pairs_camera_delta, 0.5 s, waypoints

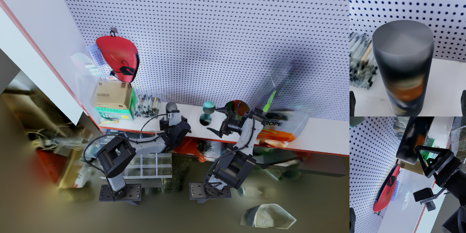R 187 14 859, -78 -24 58, -37 92 -13, 97. L -11 9 975, -8 -60 79, 100 -6 5, 98. Camera 1314, 0 -53 -85

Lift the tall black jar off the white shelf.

R: position x=-1 y=-3 z=-7 rotation rx=+0.3 ry=-1.0 rz=+0.6 grip=+1 | L: position x=-6 y=-32 z=+33 rotation rx=-0.3 ry=-0.1 rz=+0.2 grip=+1
